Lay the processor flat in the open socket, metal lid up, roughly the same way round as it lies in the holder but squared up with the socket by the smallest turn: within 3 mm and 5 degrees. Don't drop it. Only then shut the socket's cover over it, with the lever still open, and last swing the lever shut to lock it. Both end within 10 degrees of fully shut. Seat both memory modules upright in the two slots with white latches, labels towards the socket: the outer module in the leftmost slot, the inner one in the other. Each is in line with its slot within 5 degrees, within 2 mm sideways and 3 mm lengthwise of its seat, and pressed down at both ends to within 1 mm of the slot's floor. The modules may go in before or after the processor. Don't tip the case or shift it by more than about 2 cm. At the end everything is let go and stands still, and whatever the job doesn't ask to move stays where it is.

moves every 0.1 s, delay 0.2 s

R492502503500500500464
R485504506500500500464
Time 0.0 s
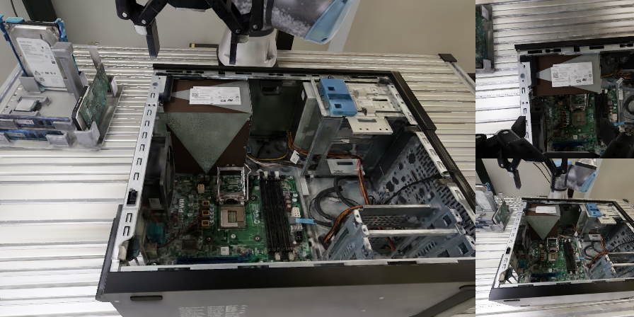C549 R488554333500600505600500497087

R469508513500500500464
R460511517500500500478
R446515523500501500493
R441516525
R437518527
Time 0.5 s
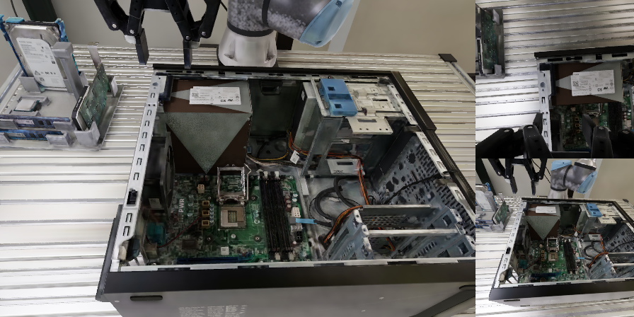C549 R474558339500600505600500497051

R437519526
R437522526
R437523526
R439525526499501500500
R440527525
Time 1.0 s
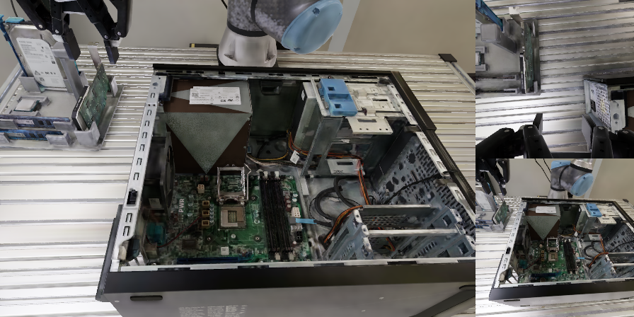C549 R445567351500600505600500496051

R440529525
R440530525
R440529524
R439529524
R443530523
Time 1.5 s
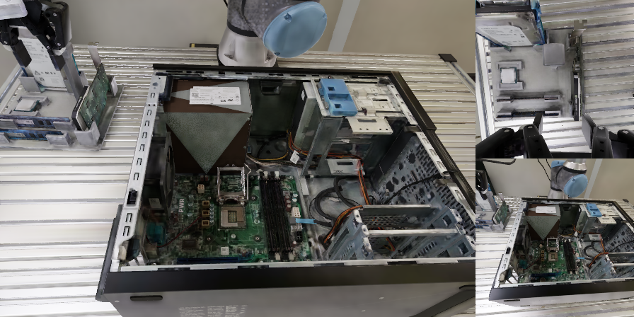C549 R418580363500600504600500495051

R447531522
R462533516
R474534512
R488529506
R493523505
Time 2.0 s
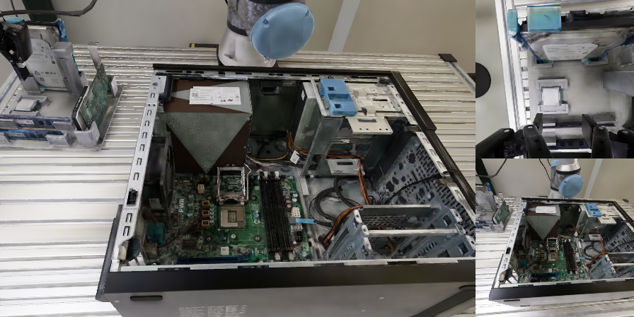C549 R397594371500600504600500495051

R498512502
R499505501
hold
hold
hold
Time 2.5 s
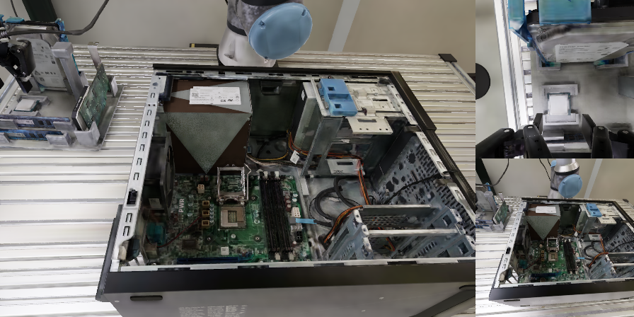C549 R395600372500600504600500495051

R499509504500498499500
R499517508500496499500
R499524508500497500500
R500525504
R500522501
R500518500
R500512500
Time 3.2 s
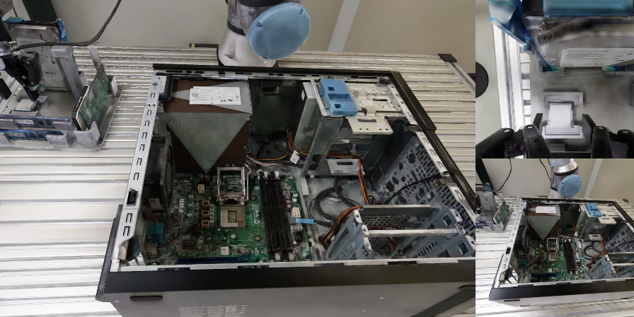C549 R395609374500600504600500499051

R501509500
R501504500
R501503500
hold
hold
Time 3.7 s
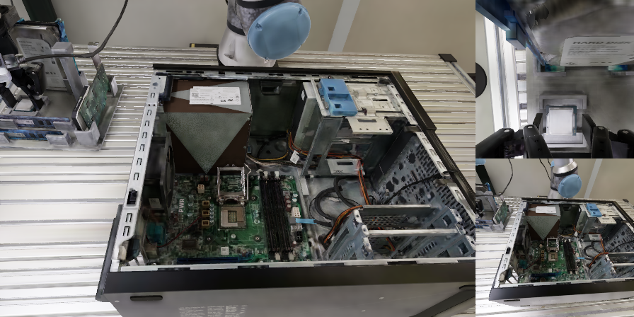C549 R395612374500600504600500498051

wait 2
R500500500500500500460
R500500500500500500460
R500500500500500500460
R500500500500500500463
R500500500500500500463
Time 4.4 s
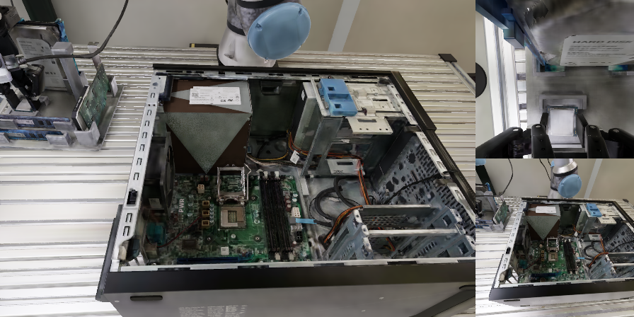C549 R395613374500600504600500498037

R500500500500500500463
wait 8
R500496500
R500493500
R500484500
R499477500
R508469494
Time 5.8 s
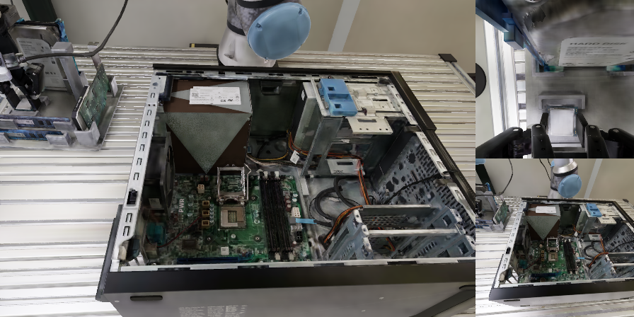C549 R395611374500600504600500498037

R518466488
R535462479
R545462475
R552461472
R552461471
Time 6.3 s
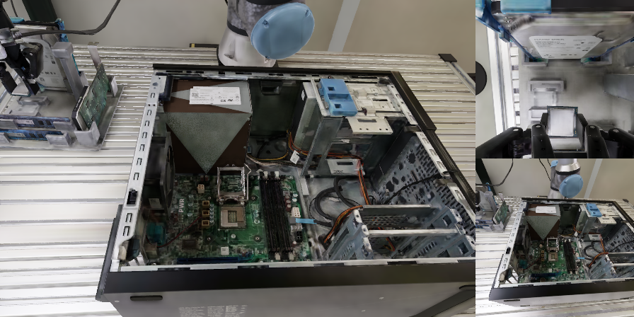C549 R406596368500600504600500498037

R553461471
R553461470
R553461471500499500490
R553460470
R553461470500498500490
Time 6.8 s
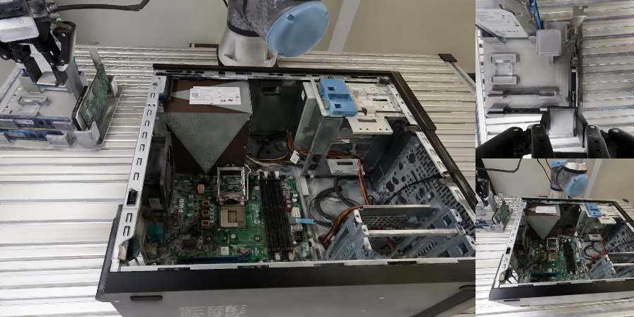C549 R430579355500600504600500499037

R553462470500497500490
R555465469500497500490
R556468468
R559480467499498500490
R559491467499497500490
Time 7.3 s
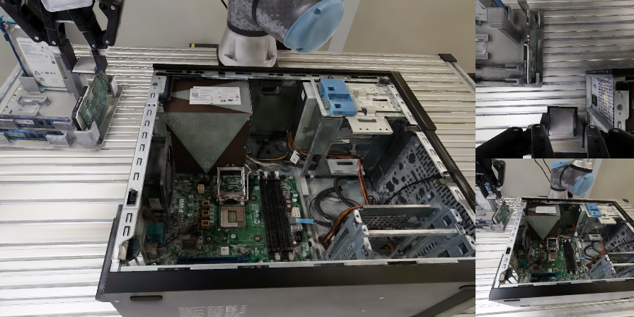C549 R455563341500600505600499502037

R558513469500497500490
R554528470
R551541473500499500490
R550542473
R550544474
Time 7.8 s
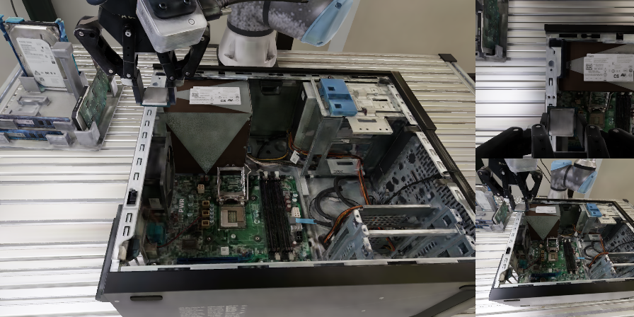C549 R480569326500600505600500505037

R550544473
R540549478
R531553483
R517551490
R511545493
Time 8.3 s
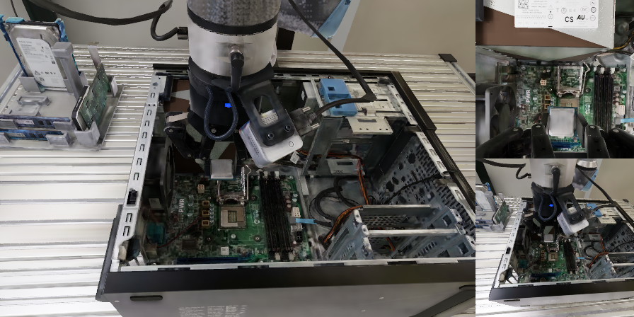C549 R500590316500600504600500506037

R505533496
R504526497
R502513498
R501506499
hold
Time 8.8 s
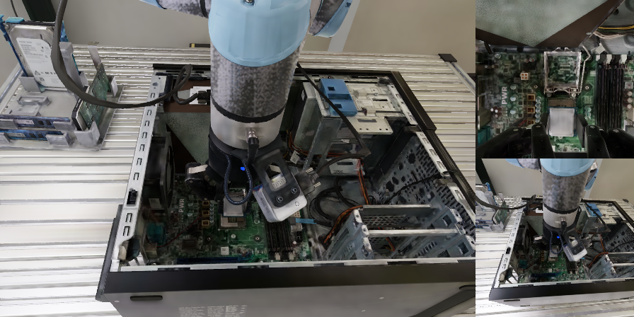C549 R503606313500600504600500506037

hold
R500505501500499500490
R499511503
R499513502
R499511501
R499507500
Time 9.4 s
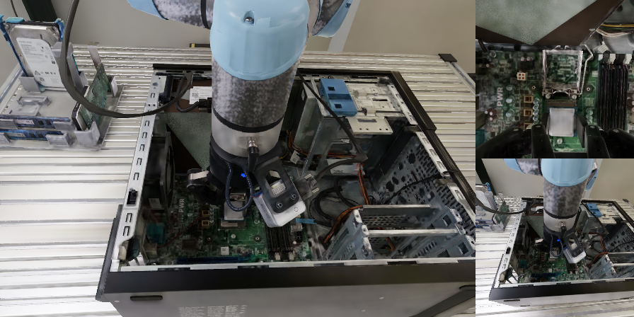C549 R503609314500600504600500507037

R500505501
R499503500
R499503500
hold
hold
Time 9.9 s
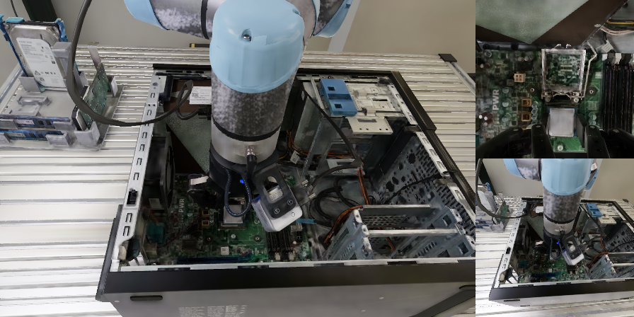C549 R503611314500600504600500507037

hold
hold
R500501501500499500514
R500501501500499500509
R500501501500500500509
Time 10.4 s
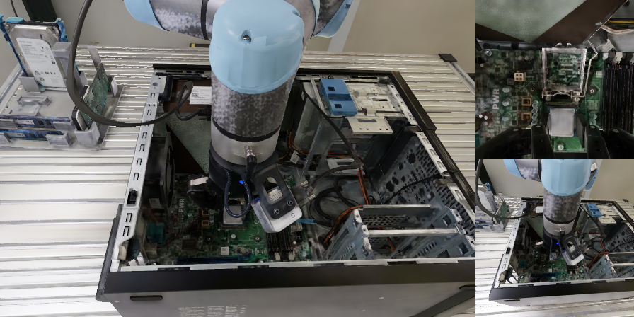C549 R503611314500600504600500507037

R500500500500500500505
R500500500
hold
hold
hold
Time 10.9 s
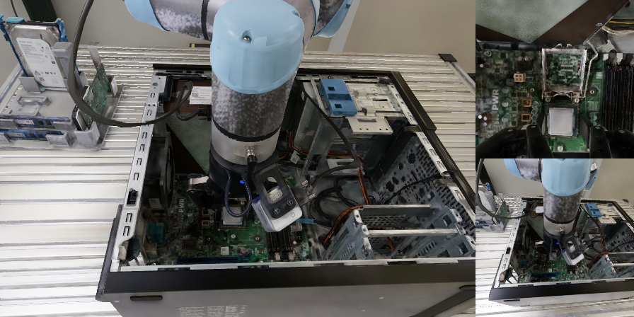C549 R503611314500600504600500507045

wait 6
R500495500
R500490500
R501484502502501495500
R503481504504502490500
R504479509509503486534
R504479514512502486534
R504483519515503485540
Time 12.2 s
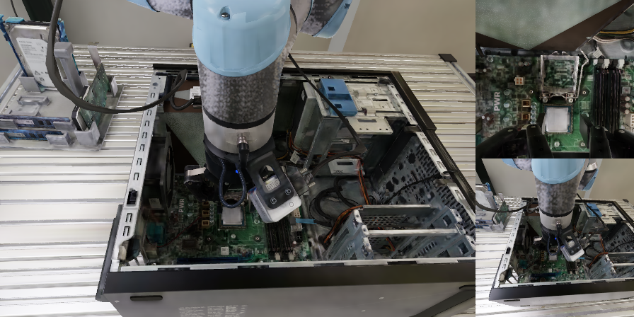C549 R504604316510599509599489505046

R504487521515503485530
R504495523514504485519
R503500524512504486507
R501510525509504489500
R499515524507503492500
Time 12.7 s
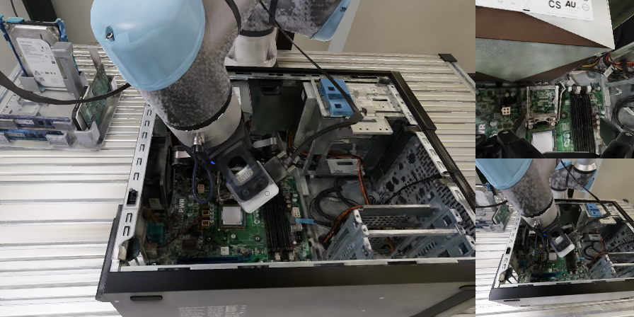C549 R506599326534590529594466495087

R499519518504501496500
R499517510
R499514504
R499511503
R500506502
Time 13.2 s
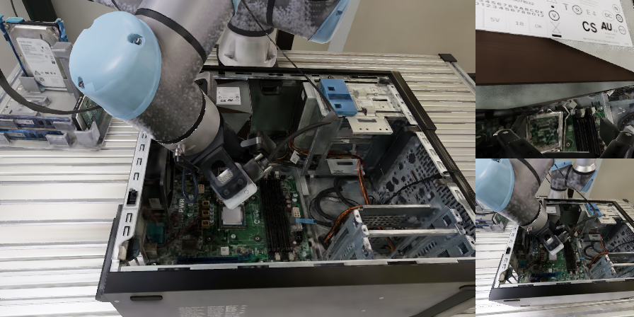C549 R506606333541585534591460491087

R500503501
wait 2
R502501501
R505501501
R505498500
R503494499
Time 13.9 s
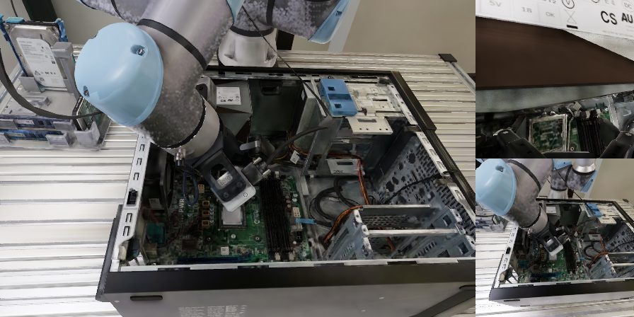C549 R507607334541585534591460491087

R501489496498500500500
R500486494496500500500
R501485490493500500500
R501485488492500500500
R502487483493500500500
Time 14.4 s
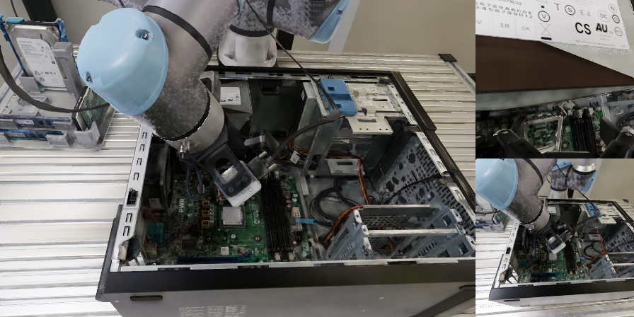C549 R508603332541586531591460493088

R502488481496500499500
R502493477496500501500
R503499477495499503500
R504506478493499507500
R504510479492498509500
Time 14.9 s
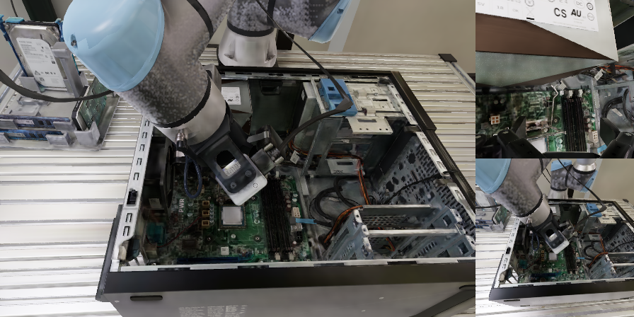C549 R508599323539589523592460496088

R503515483491498510500
R503517485491498510500
R502518490493499509500
R502517493496499509500
R501513496498500505500
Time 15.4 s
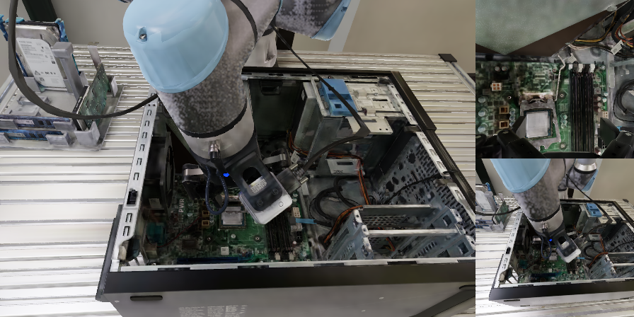C549 R509606316525596511597474503088

R502510497
R501507498
R501506499
R501503500
hold
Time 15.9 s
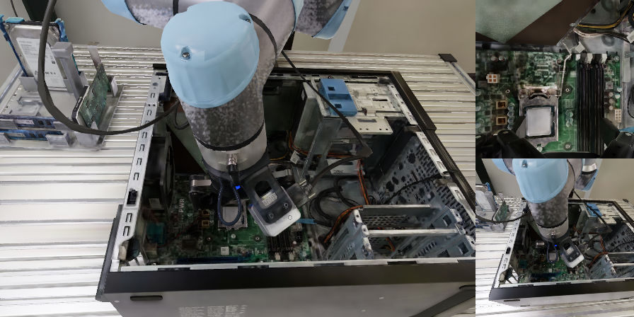C549 R510610314521597510598479504088

hold
hold
R501493501502500499500
R502486501505500497500
R506476508508501493500
R509473514510501491500
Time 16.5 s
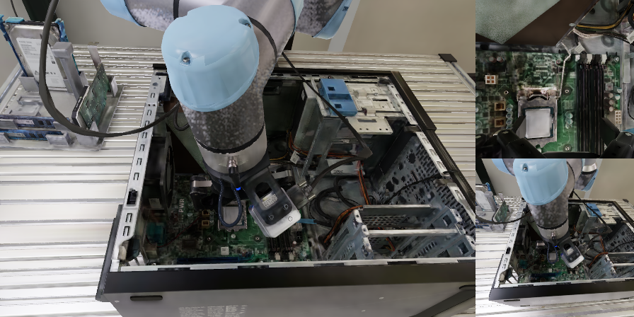C549 R510609315522597512597477503088

R513476523512502490500
R515481526513502491500
R515491529513503491500
R513498528511503492500
R508510524507502496500
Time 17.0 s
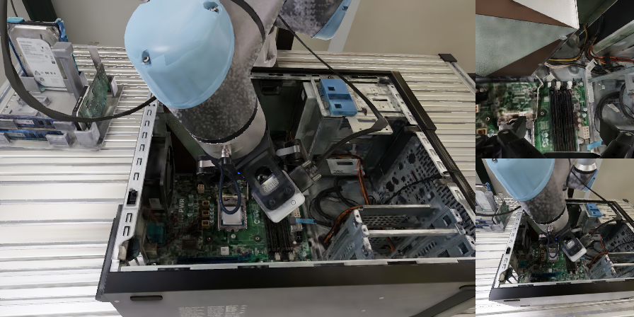C549 R517599325537588529593463495088

R504518522503500498500
R500519513
R500515507
R500510503
R500508503
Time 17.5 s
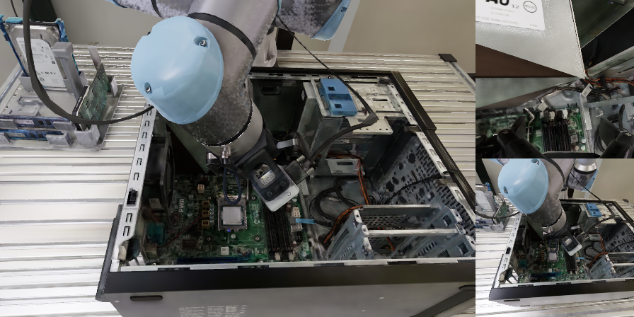C549 R519605333541585534591460491087

R499504502
R499502500
hold
hold
hold
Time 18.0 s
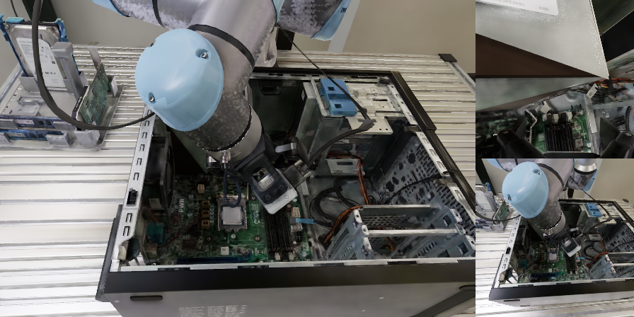C549 R519608334541585534591460491087

hold
R502500500
R506500500
R506497500
R504493499
R501489497498501500500
R500487494496501500500
R501486491494500500500
R501487489494500500500
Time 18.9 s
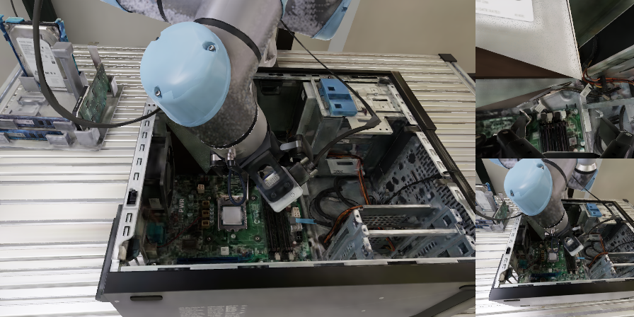C549 R520605333541585532591460491088

R502489484494500500500
R502491481494500500500
R503495479494499502500
R503500480494499503500
R504506481493499506500
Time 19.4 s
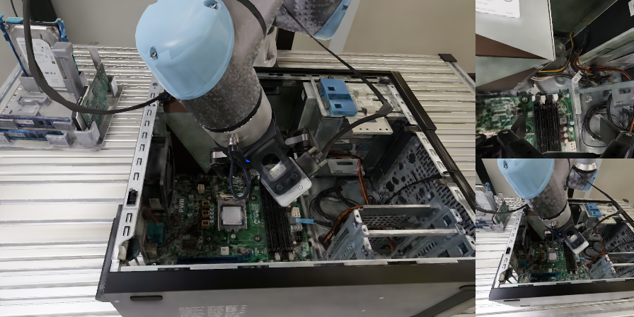C549 R521600326540588524591460496088

R503511482492498509500
R503515485492498510500
R502517488492498510500
R502516490497499506500
R502514490502500503500
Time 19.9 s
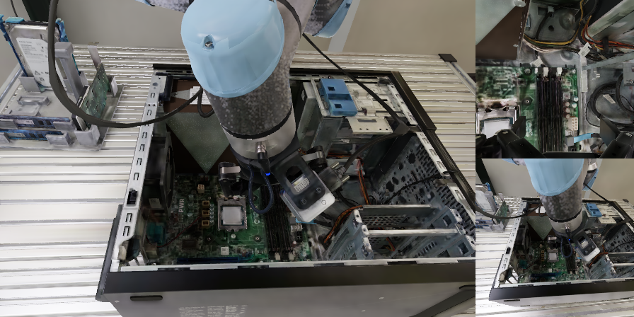C549 R522605318528595514596471502088

R501510492503500501500
R501508496
R501504499
R501502500
hold
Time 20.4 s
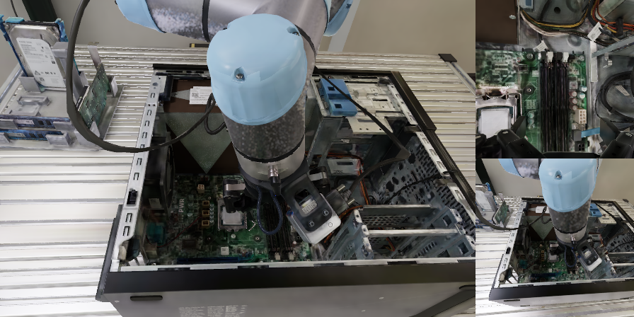C549 R522610315525596515597475502088

hold
R500496500
R500491500
R500481500
R500474499
R495462502500499500460
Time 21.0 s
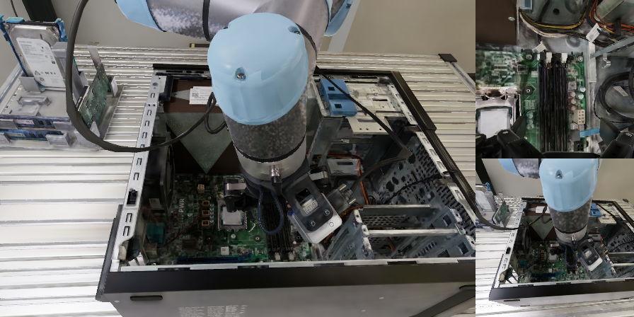C549 R522607315525596515597474502088

R491454504500498500460
R473449511498490500460
R459450516496482501460
R444456522494474501460
R440460523493471502467
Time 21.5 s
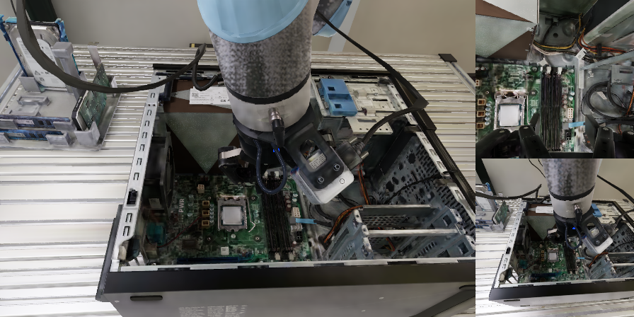C549 R514588318523596516596475513047

R437463523493470501480
R437463523493470502495
R437463523493470502500
R437463524493469502500
R437465524493469502500
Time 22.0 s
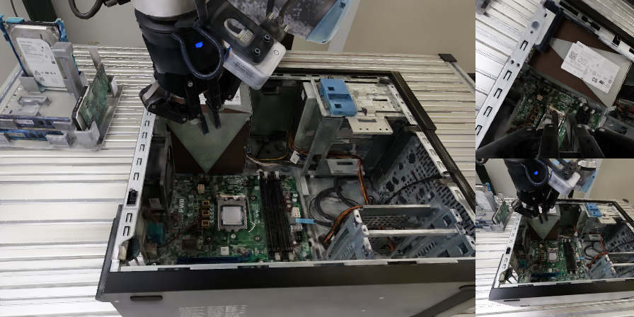C549 R487571329513598515579481558014

R436468524494468502500
R435489525493468502500
R434508525493467502500
R436528525493468501500
R437532524494469502500
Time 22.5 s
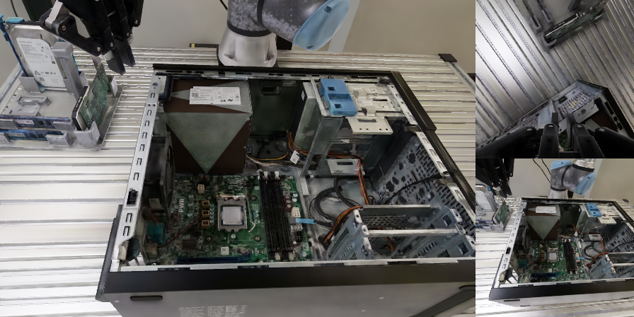C549 R458562340505600508541491591014

R439537524495473501500
R439537524495475501500
R439537524497484501500
R439537524498492501500
R442538524
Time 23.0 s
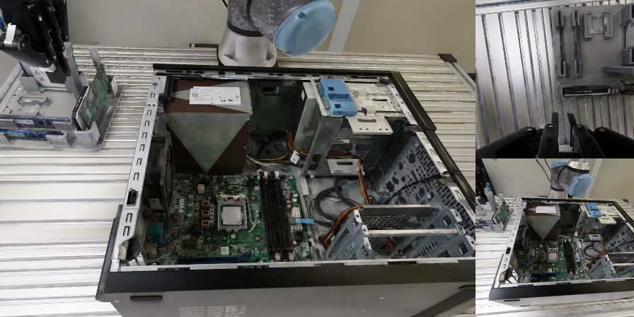C549 R429578351500600501500499600014

R445539523
R458538517
R470538513
R485532508
R492526506
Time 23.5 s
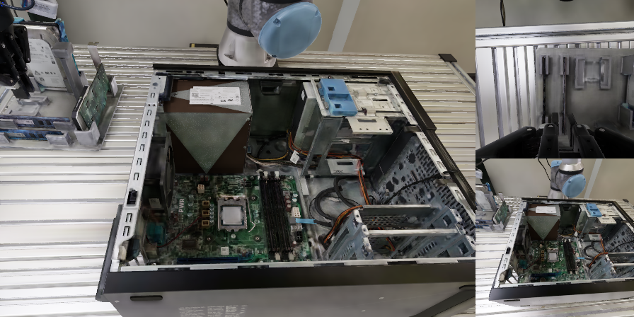C549 R408595360500600500499500600014

R498513502
R499506501
hold
hold
R500506500
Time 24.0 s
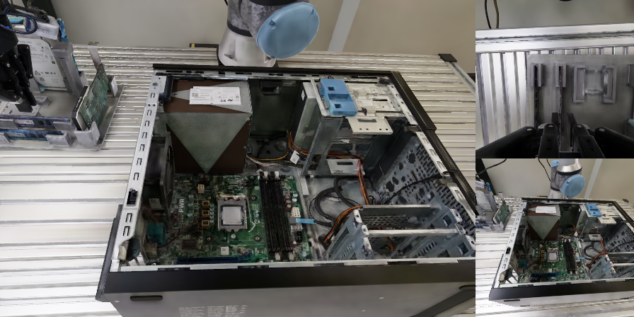C549 R406601362500600500499500600014

R500511500
R500515500
R500515500
R500512500
R500508500
R500504500
